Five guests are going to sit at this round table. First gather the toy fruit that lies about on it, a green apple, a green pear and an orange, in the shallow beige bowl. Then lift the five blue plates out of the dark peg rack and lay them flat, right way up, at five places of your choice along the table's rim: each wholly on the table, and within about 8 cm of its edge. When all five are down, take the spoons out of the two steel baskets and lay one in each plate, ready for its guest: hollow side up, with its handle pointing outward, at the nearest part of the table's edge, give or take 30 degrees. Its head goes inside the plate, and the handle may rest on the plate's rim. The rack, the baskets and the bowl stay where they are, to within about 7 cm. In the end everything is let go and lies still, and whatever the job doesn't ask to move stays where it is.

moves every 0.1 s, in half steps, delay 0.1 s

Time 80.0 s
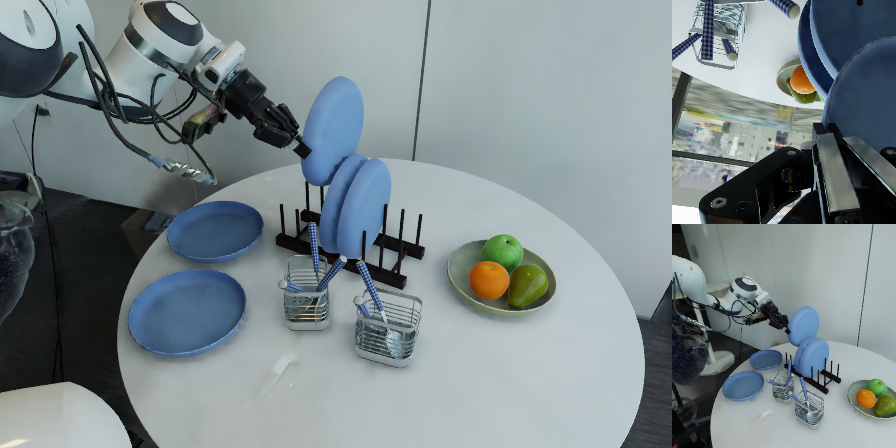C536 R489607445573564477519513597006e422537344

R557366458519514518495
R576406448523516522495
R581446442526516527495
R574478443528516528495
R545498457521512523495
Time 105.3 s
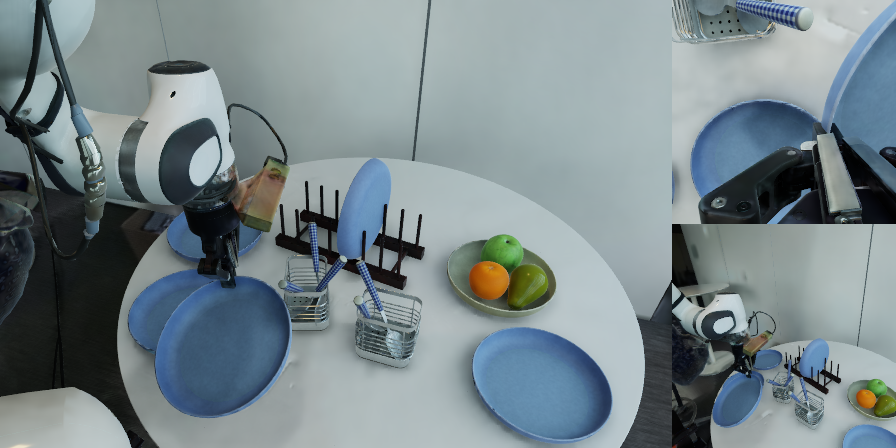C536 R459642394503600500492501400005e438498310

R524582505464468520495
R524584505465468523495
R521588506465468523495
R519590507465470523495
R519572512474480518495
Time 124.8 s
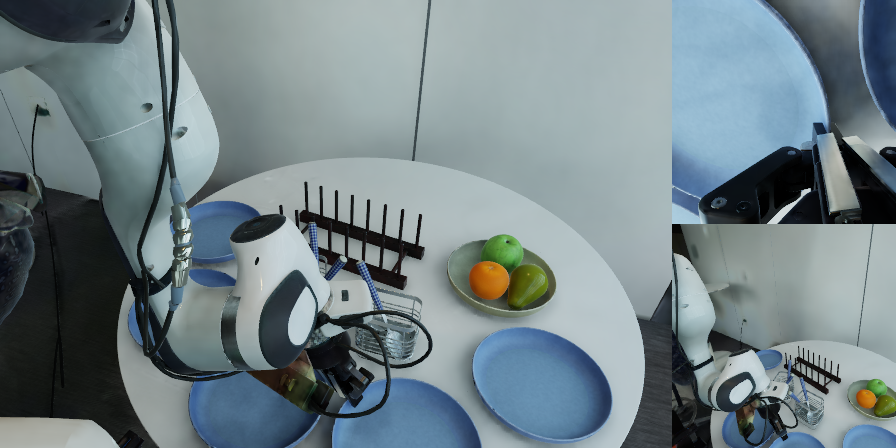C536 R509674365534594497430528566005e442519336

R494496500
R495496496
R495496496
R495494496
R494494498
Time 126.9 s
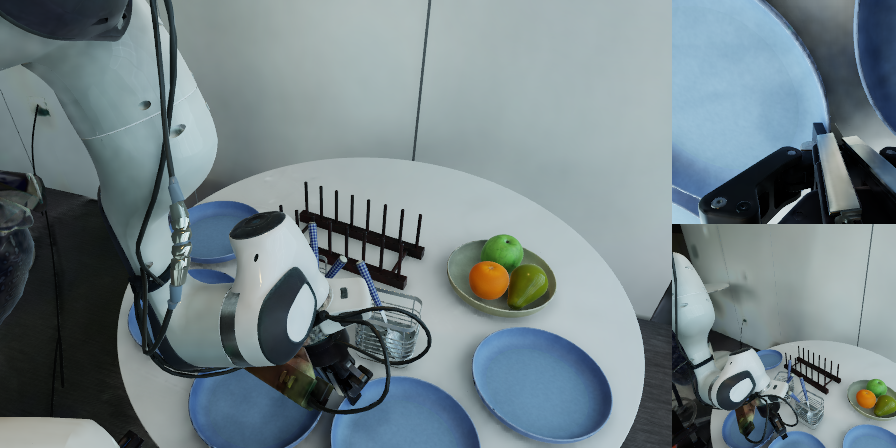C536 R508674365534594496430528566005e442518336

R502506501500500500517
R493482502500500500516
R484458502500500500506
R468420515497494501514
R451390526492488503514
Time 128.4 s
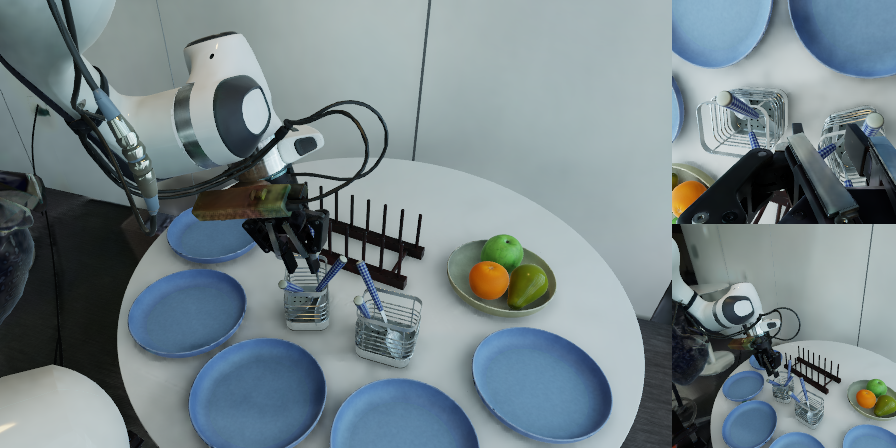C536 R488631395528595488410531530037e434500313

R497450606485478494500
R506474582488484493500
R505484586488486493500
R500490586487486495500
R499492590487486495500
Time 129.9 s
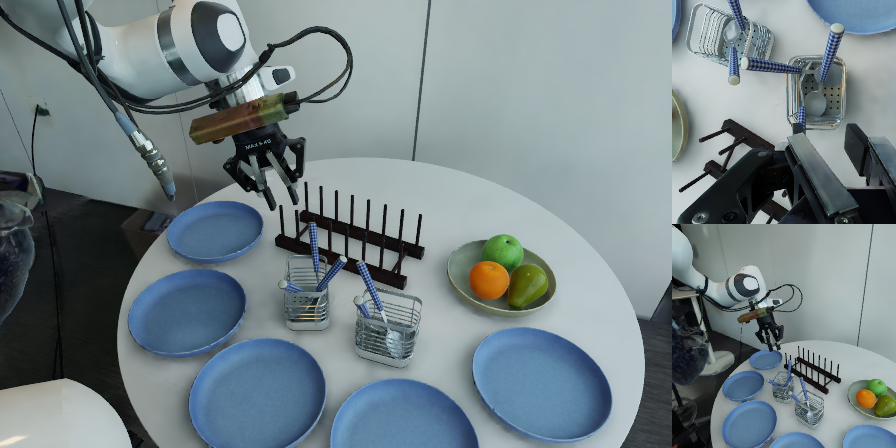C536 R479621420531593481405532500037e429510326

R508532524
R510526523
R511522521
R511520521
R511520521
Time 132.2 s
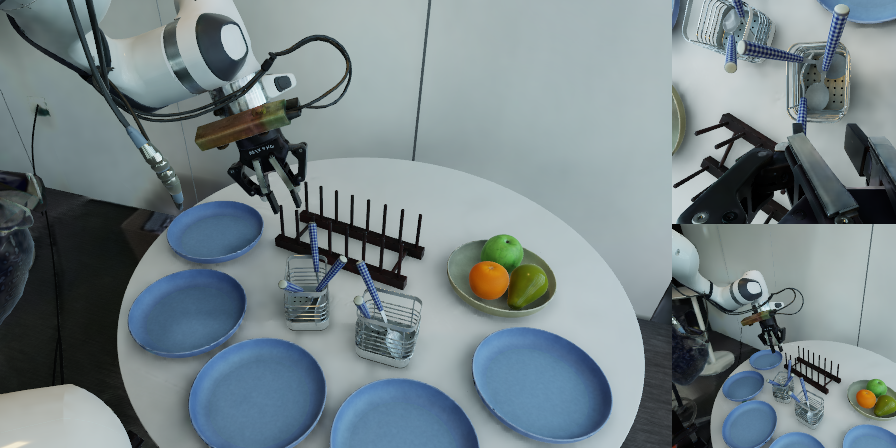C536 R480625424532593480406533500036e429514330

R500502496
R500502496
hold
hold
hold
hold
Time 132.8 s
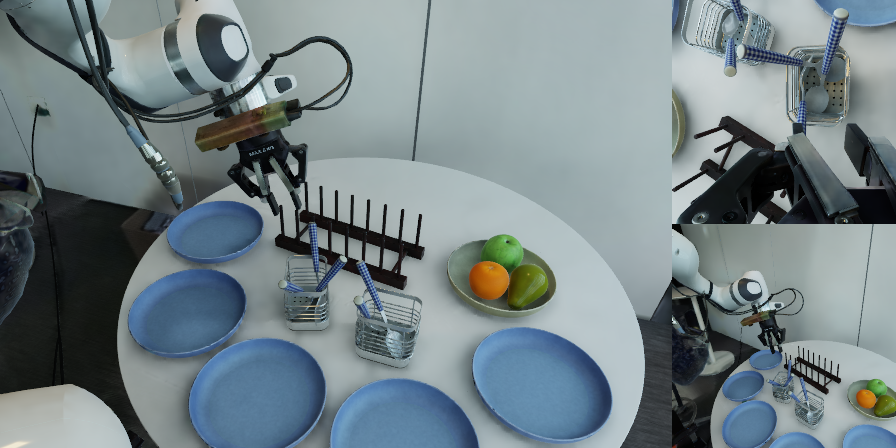C536 R480625423532593480405533500036e429514330

hold
R497518481488502497500
R492536460475508499500
R490552442462512498500
R495562442454516497500
R503570449450518495500
R509576456450520495500
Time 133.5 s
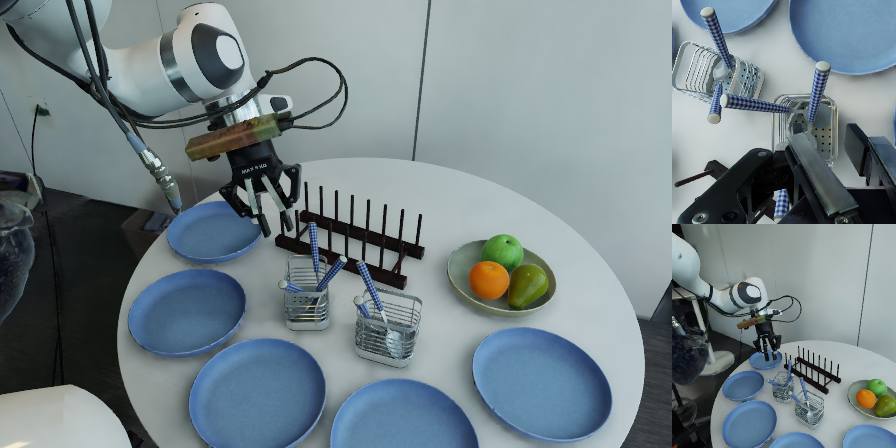C536 R477631409530586458405532498036e429519334

R517580464455518495500
R522582466459516495500
R525574475474512496500
R523566481484508498500
R518550488492504499500
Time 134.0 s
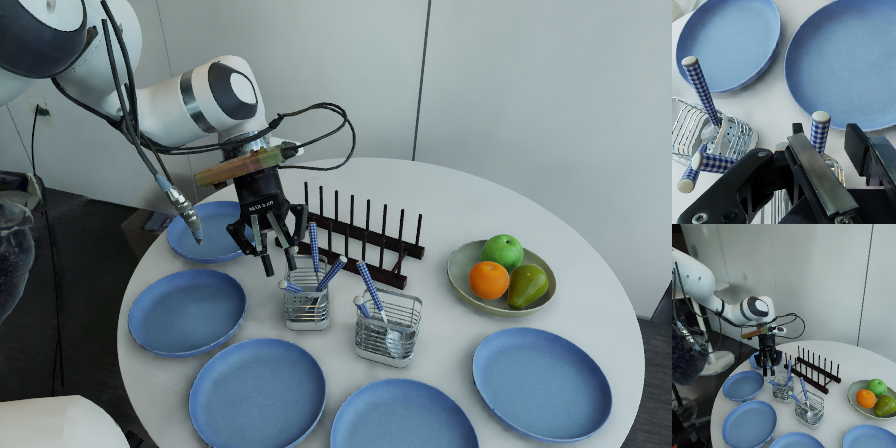C536 R480643399527573438406534498036e429531342

R512536492
R506526500
R505520504
R505520504
R507520505
R507520505
R507518505
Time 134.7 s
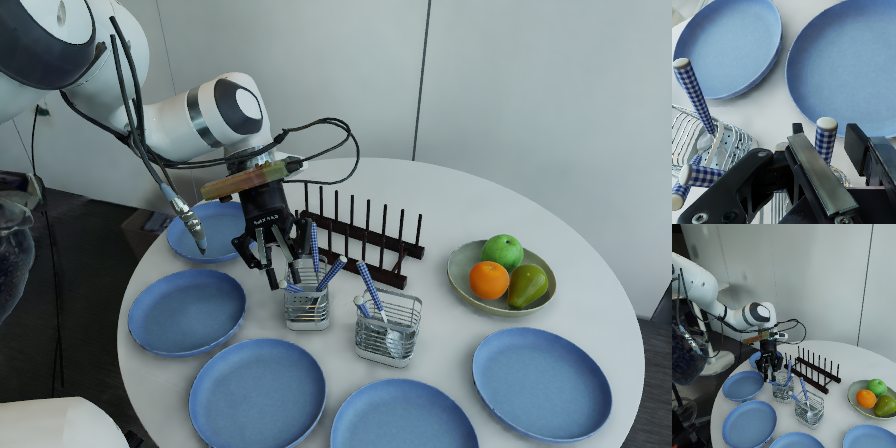C536 R480646397527572436406534499036e429533344

R505514509502500501464
R503508510502500501464
R501504509502500501467
R501500509500500500478
R496478494500500500485
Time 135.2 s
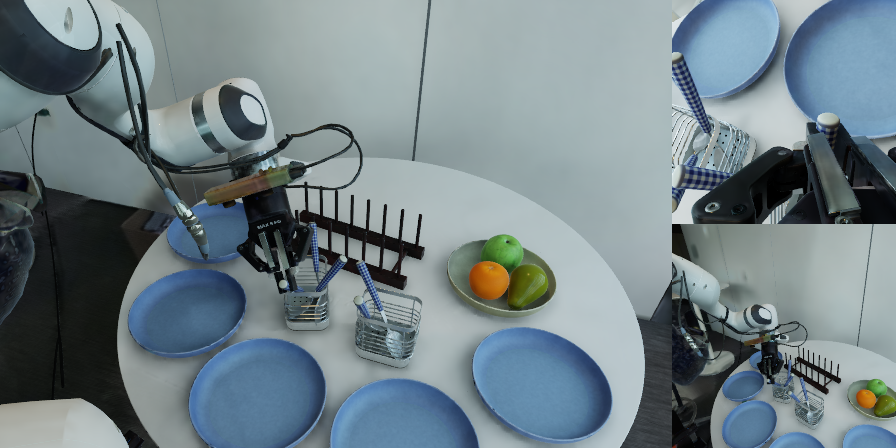C536 R481648398526572436406534500015e429534344

R491460479500500500485
R484436464500500500485
R480414447
R475398432
R475390421e496388423
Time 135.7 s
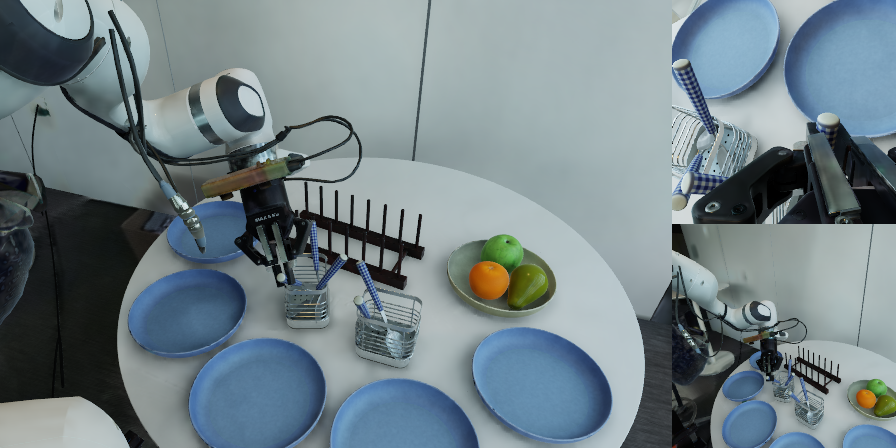C536 R479642397525574437406533501015e429529341

R475384411e502382413
R474382404
R467380388503504497490
R459380374510508496490
R466410390510506496490
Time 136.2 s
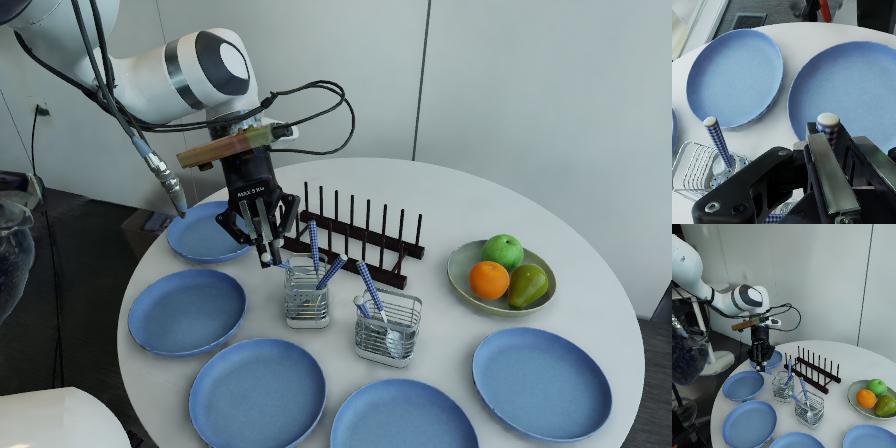C536 R476623387525574438406534502015e430514329

R461452386516508498490
R462494384520510497490
R462520379524512494490
R462542379526512495490
R459552385527512496490
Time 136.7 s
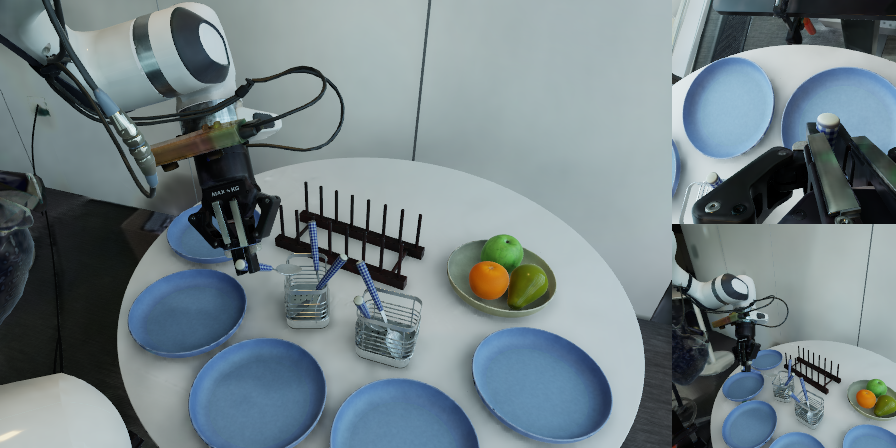C536 R470619375522580444407534512015e434500313

R459560391529512497490
R468542412522508498490
R468548418522508500490
R468554423524508499490
R467566420527510498490
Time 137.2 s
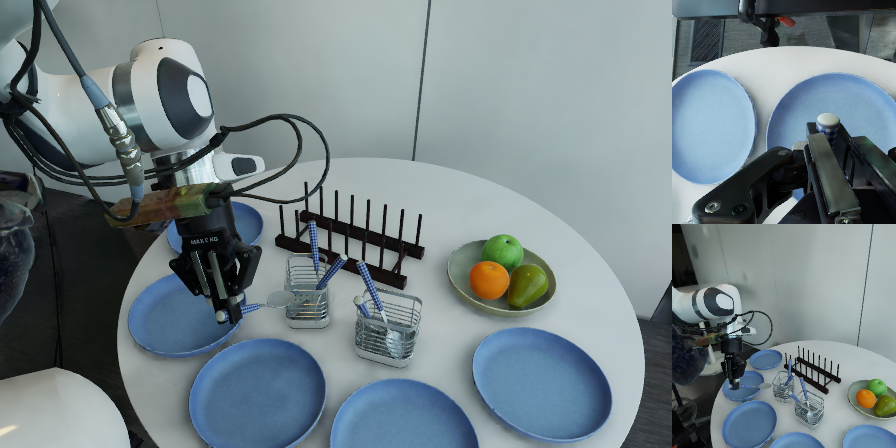C536 R465629363521587455409534524015e440493301

R471550431520508499490
R469554432522508500490
R469560436523510501490
R468574434526510500490
R472556440520508499490
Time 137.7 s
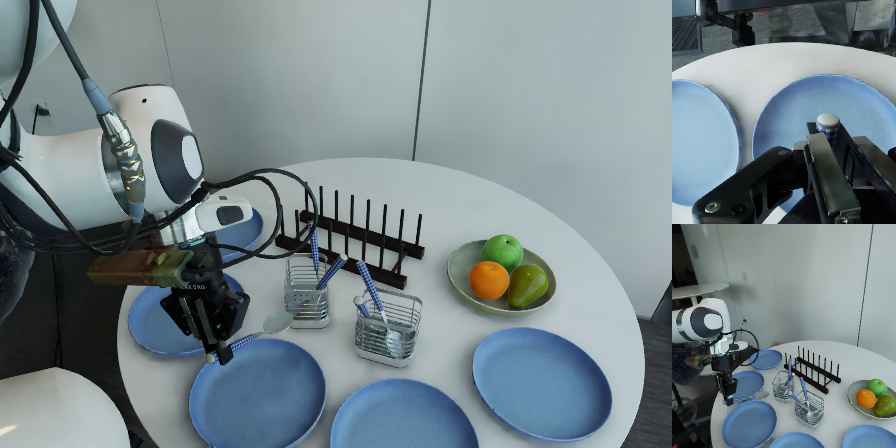C536 R462641355520592467412531535015e444492296

R473562442520508499490
R477570450522510500490
R480578453522510498490
R488568454516508498490
R494564461508504497490
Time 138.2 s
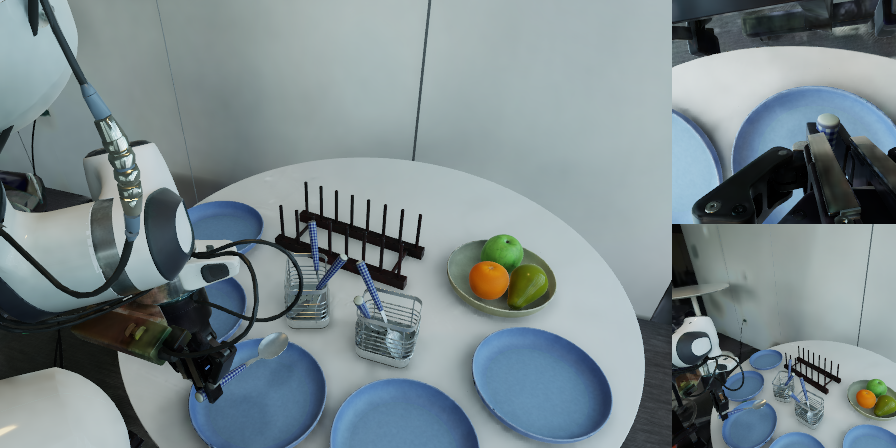C536 R458654349517597481415524547015e441493300

R495556470
R494552476503502499490e472526555
R494548476e478526551
R499542476
R498534478
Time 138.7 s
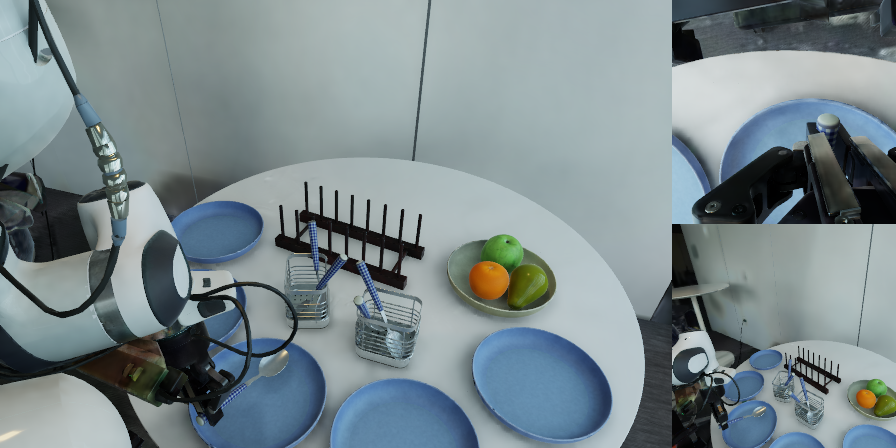C536 R457662348519597484416524548015e436497308

R497528480
R496524483
R498522484500500500490
R497522486
R498516484
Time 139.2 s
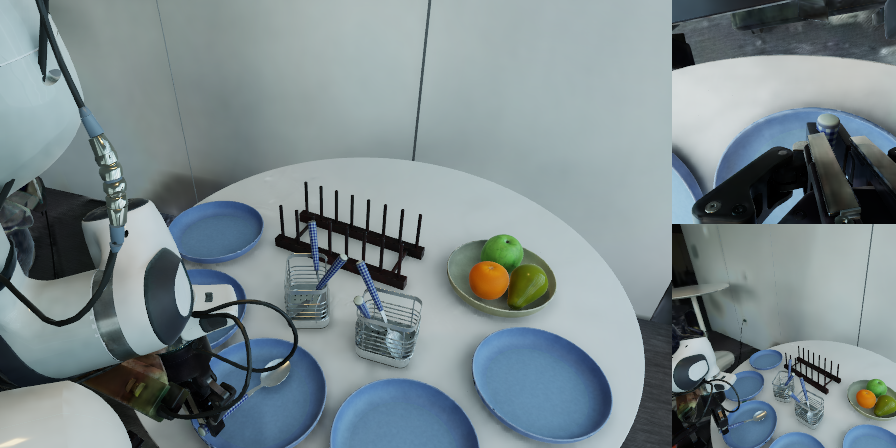C536 R457667347518597485416524549015e434500314

R498510484
R498506484
R497502486
R497502486
R497502486
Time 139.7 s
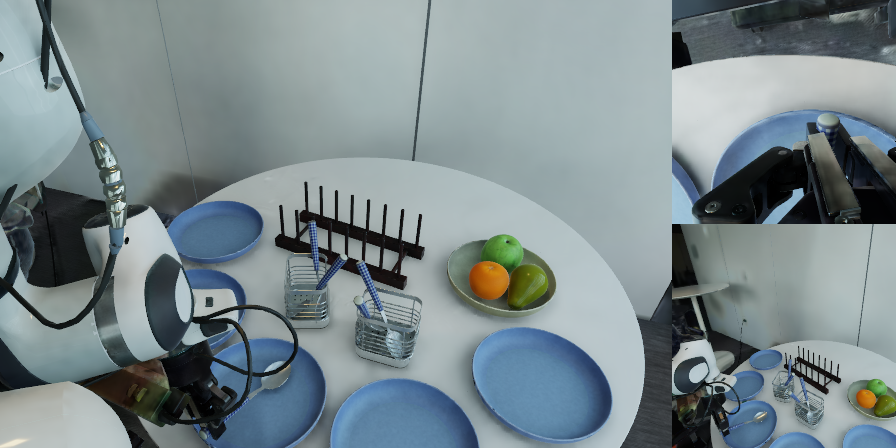C536 R458668347519597485416524549015e433501315

R497502486
R497500486
R496500488
R497498490
R498498495
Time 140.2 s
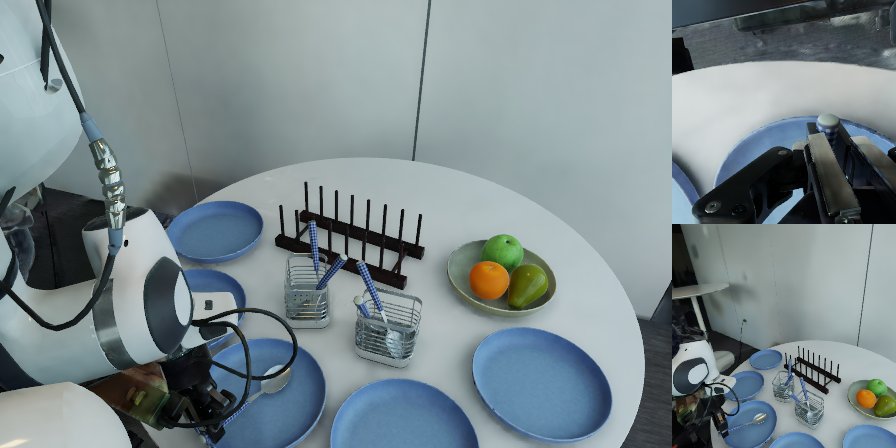C536 R457669346519597484416524549015e433501316

R498496499
R497496501
R497496501
R497496501
R497496501
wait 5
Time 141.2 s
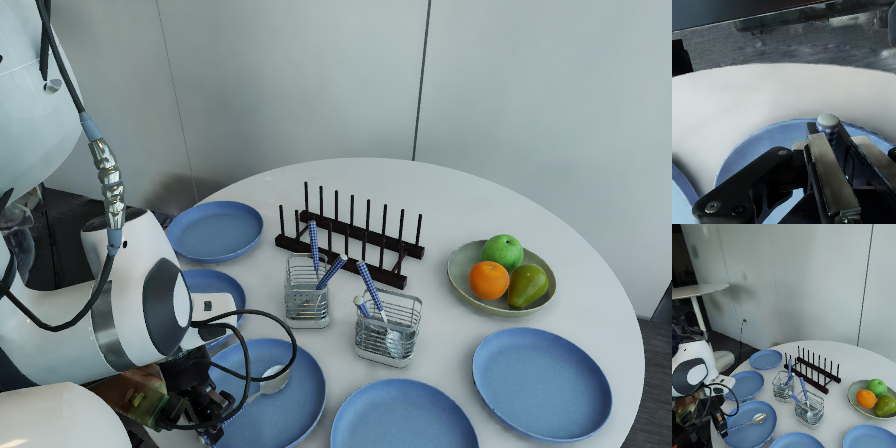C536 R457669346518597484416524549015e433501315

hold
hold
hold
R503502499498500499515
R503504499498500499515
R497480503498500499521
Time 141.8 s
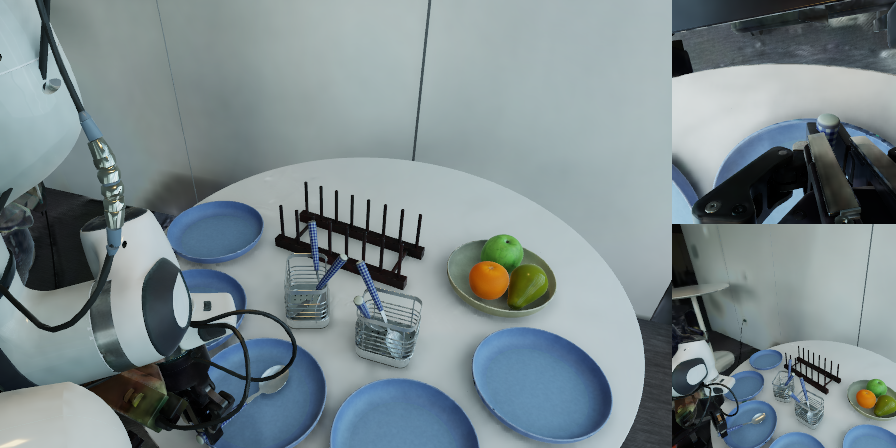C536 R457668345518597484416524549019e434500314

R493454508498500499513
R492422520496486500500
R492400531493474502500
R500396543490460503500
R512402552488452502500
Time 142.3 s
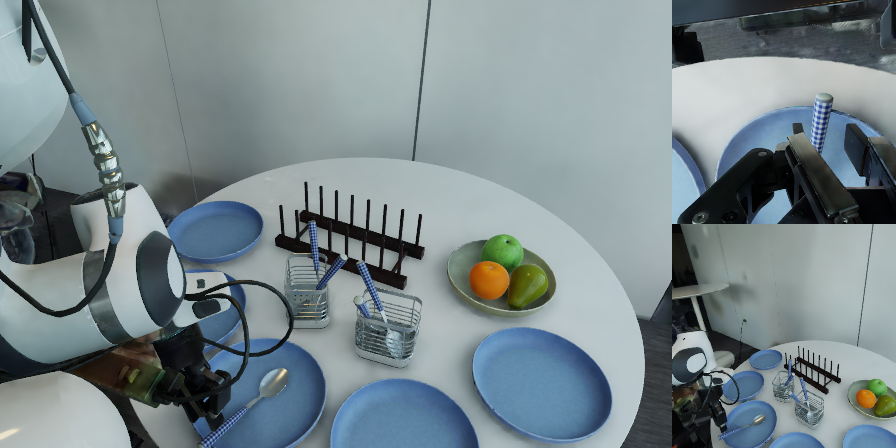C536 R455658348519597482411525539036e438495304

R528414560487448499500
R536424566486446497500
R547434572487444495500
R552440576485444494500
R559444579485444494500
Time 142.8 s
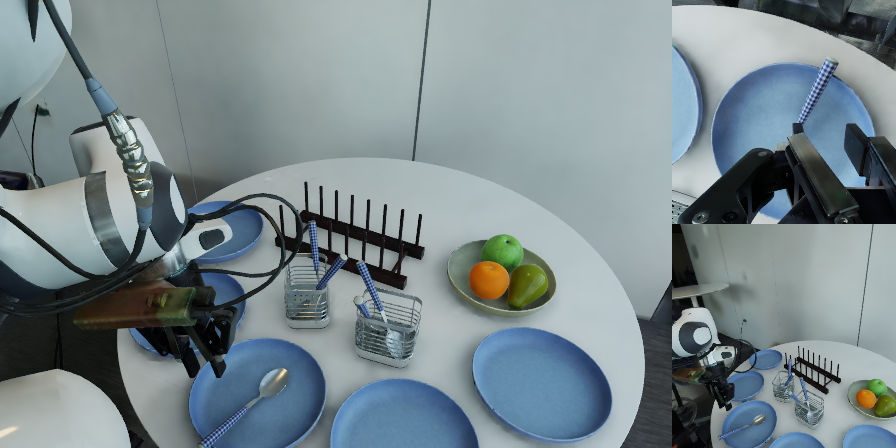C536 R458644358521596482403523506036e445491294

R562448583486444492500
R564450583486444492500
R566454584486444492500
R570458584484444492500
R573464587484444492500
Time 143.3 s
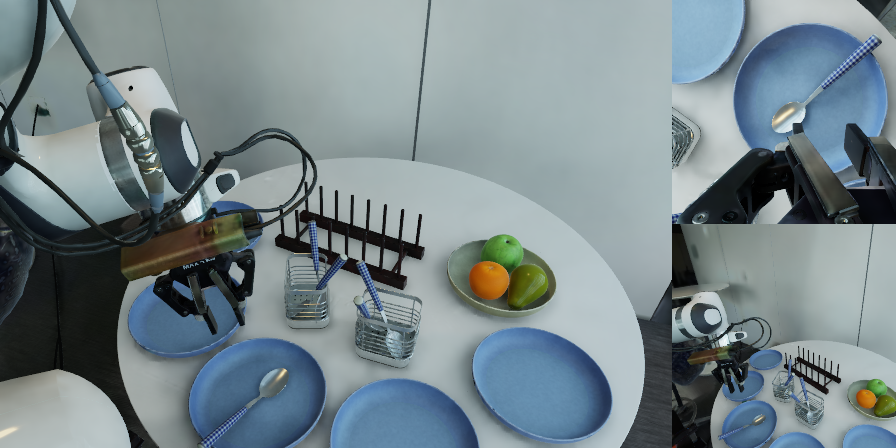C536 R465635370526595483407520469036e445491294

R575468588483446489500
R572472589483446489500
R572474589482446491500
R570476590482446491500
R572480591482446491500
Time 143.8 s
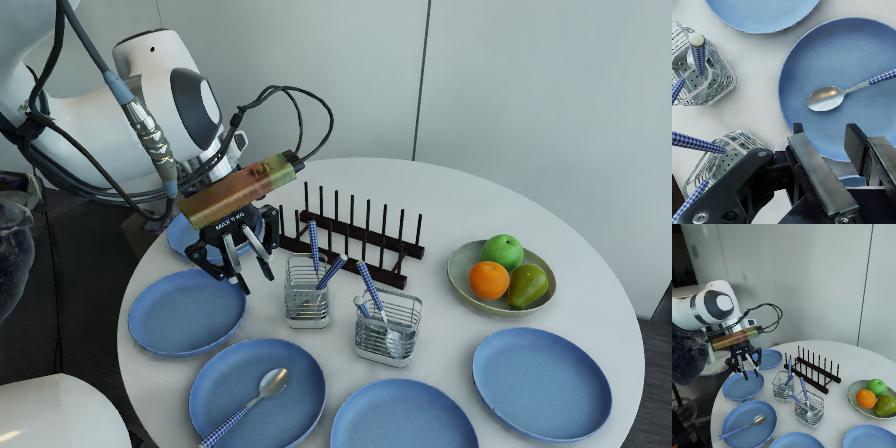C536 R474628382531594486422517439036e443492298

R569482592482448491500
R569490592482448491500
R569494592481448493500
R571506588481448493500
R567516580483452493500
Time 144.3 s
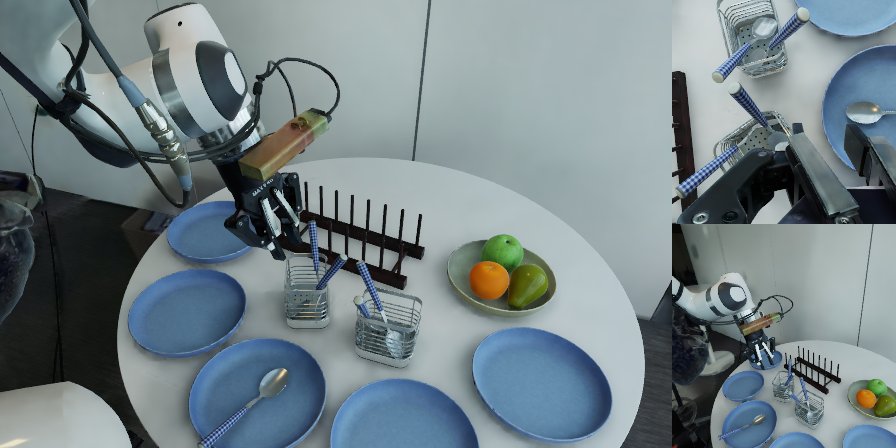C536 R484623395536593490448511415036e441495305

R557522568488462493500
R549532556492470493500
R539540548494478493500
R534542539496482494500
R529540535498486495500e505530547
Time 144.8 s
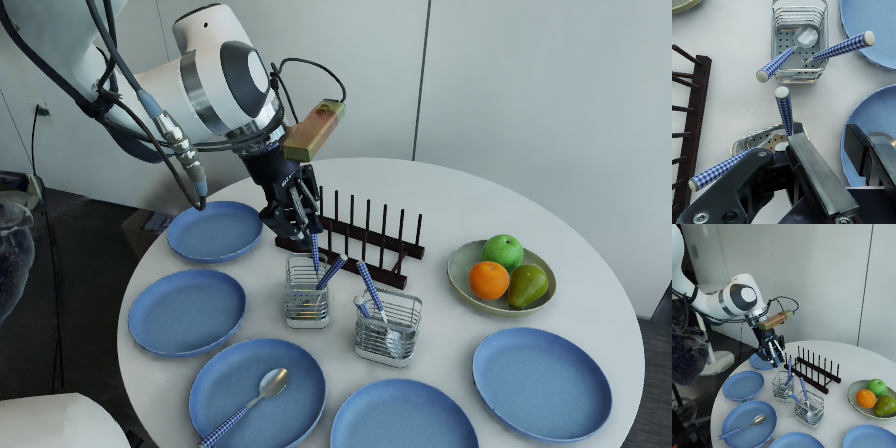C536 R492625402538592491468504405036e441499312

R527536534498488495500e506526543
R525532534498488495500
R526530532498488495500
R526530532500488494500
R525530529500490494500
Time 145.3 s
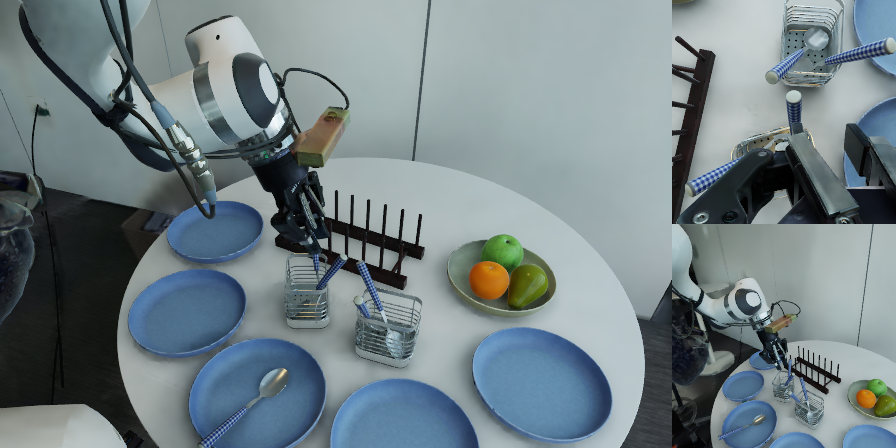C536 R495629404538592492474502403036e442501316

R521526528500492494500
R518522524500494494500
R514520525500496494500
R514518525500496494500
R514518525500496494500
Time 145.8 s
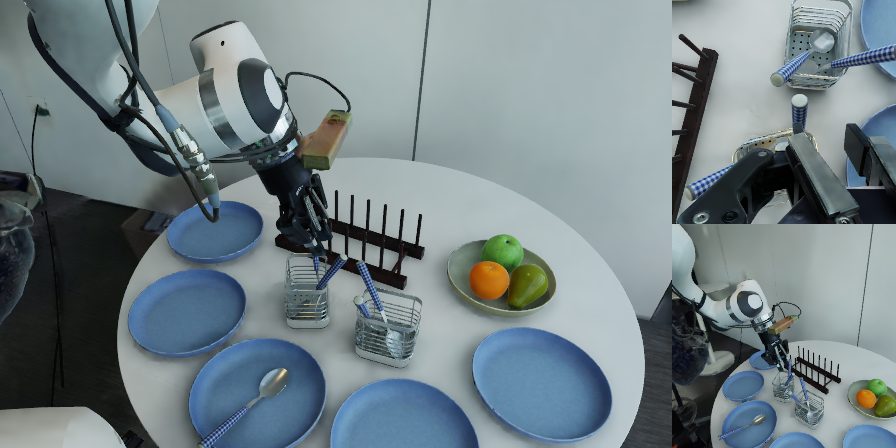C536 R496630404539592492476502403036e442502318

R515518523500498494500
R514516519500498494500
R512512513
R507506509
R503500503
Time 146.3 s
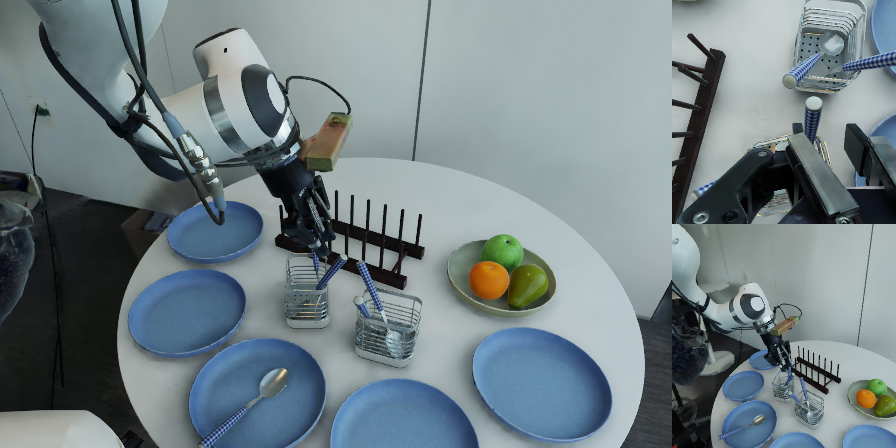C536 R498632407541591493478502402036e442504320

R498496499
R497494497
R497496497
R495496496
R495496496
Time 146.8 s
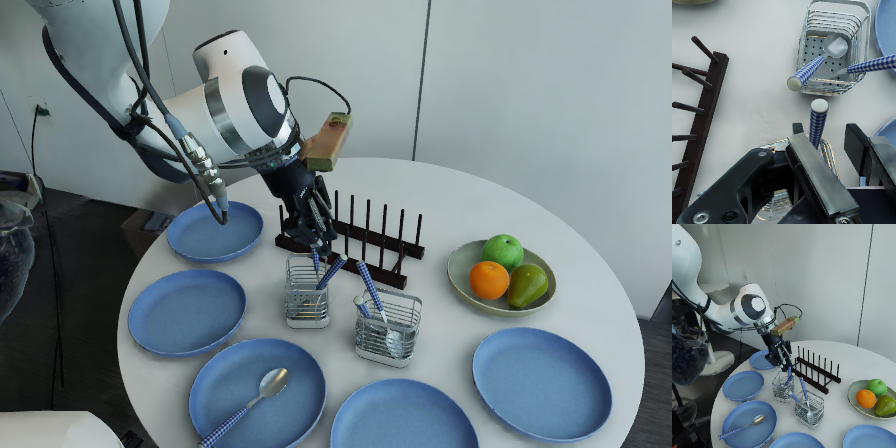C536 R498633408542591493478502403036e442504321

R495496496
R498496495
R498496495
R498496495
R498498495
R498500493
R498500493
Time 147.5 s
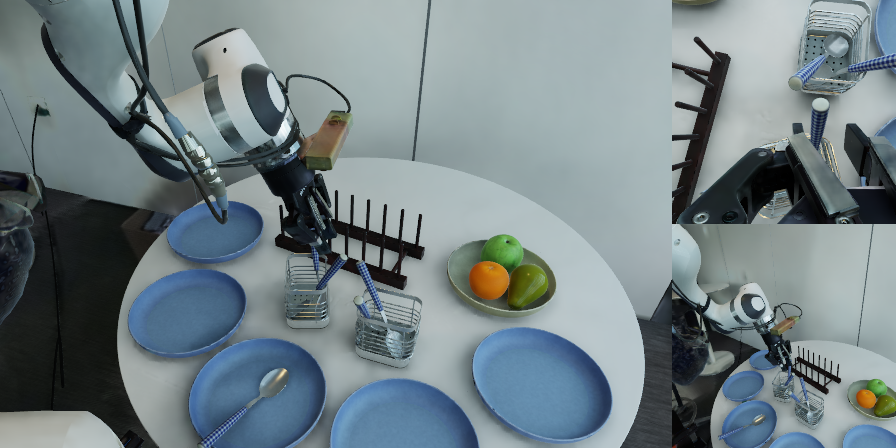C536 R498632408541591493477503403036e442504321

R498502493
R498500495
hold
hold
hold
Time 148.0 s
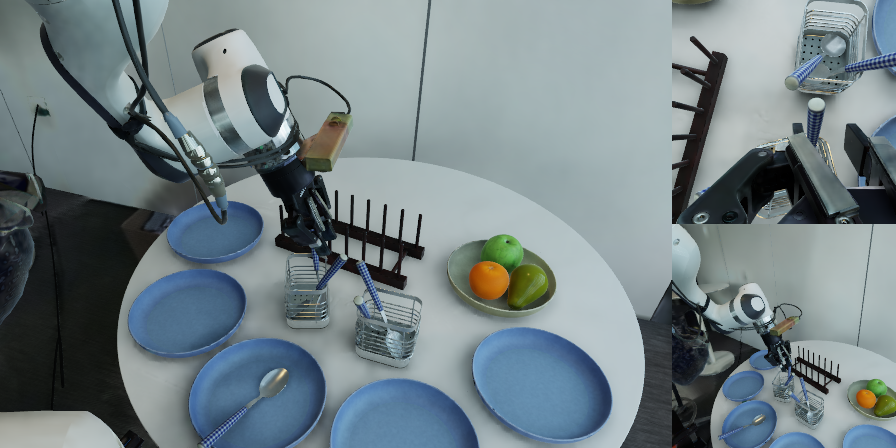C536 R498632407541591493477503403036e442504321

hold
R507522498496498500500
R516544498491496501500
R523558496493496502500
R528566500494496500500
R528562507
R523552511
R518538516
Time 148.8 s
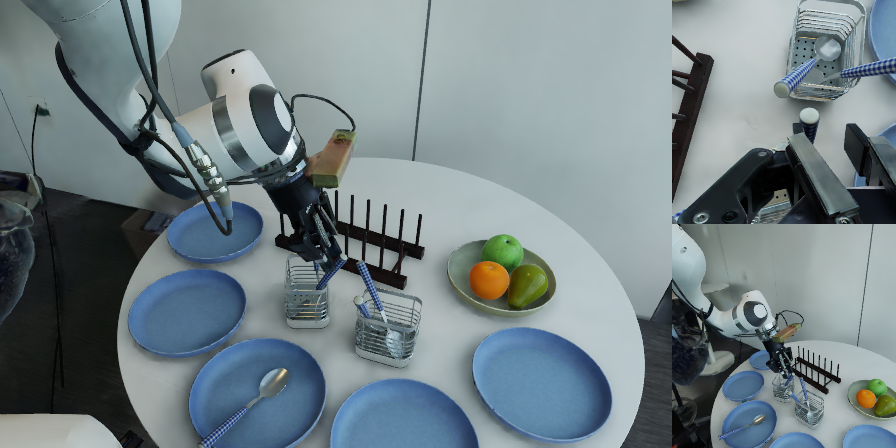C536 R500639404542590490478499402036e442506324

R512526518
R510518519
R510514519
R510514519
R509514516
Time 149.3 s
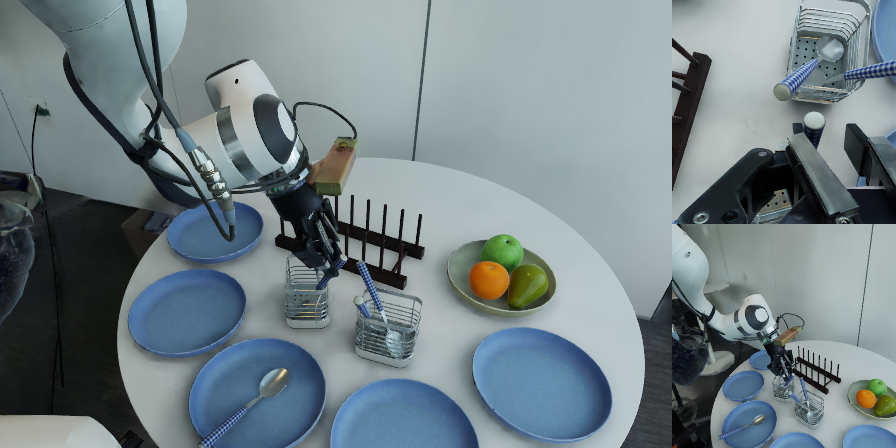C536 R502641404542590490479499402036e442508326

R506512513501500503464
R503510510499500502464
R500504504499500502468
R499500502500500500478
R504476500500500500485
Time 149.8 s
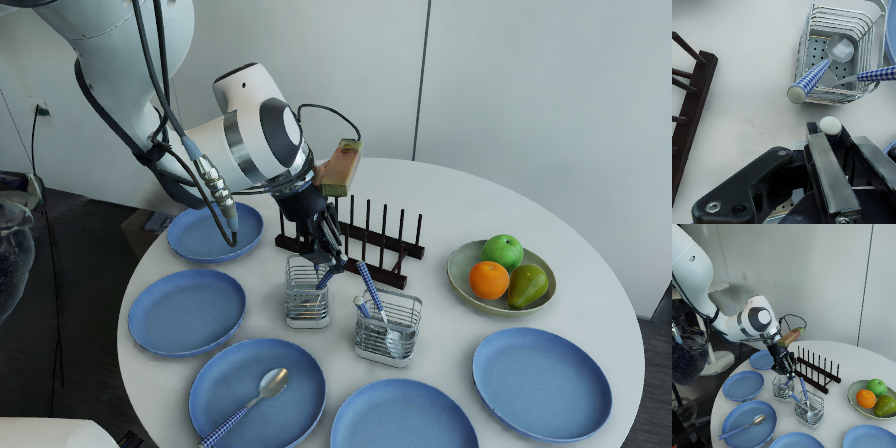C536 R503643407541591491479499402015e443509327

R512454498500500500486
R520428497500500500486
R526406493
R529392488
R527388485
